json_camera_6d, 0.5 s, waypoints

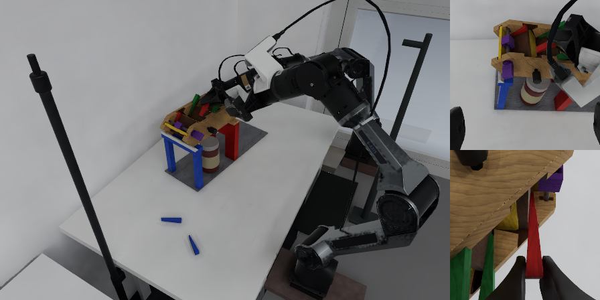R -58 -148 970, -87 35 34, -43 -24 -87, 9. L 43 -117 735, -54 7 84, 63 -63 45, 88. Camera 775, 0 -78 -63
{"right": {"position": [-0.058, -0.148, 0.970], "rotation": [0.223, 0.905, -0.362, -0.432, -0.241, -0.869], "gripper": 0.009}, "left": {"position": [0.043, -0.117, 0.735], "rotation": [-0.567, -0.770, -0.294, 0.625, -0.634, 0.454], "gripper": 0.088}}

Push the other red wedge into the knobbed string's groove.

{"right": {"position": [-0.059, -0.145, 0.970], "rotation": [0.220, 0.905, -0.365, -0.433, -0.244, -0.868], "gripper": 0.000}, "left": {"position": [0.037, -0.119, 0.736], "rotation": [-0.550, -0.782, -0.293, 0.632, -0.619, 0.467], "gripper": 0.088}}
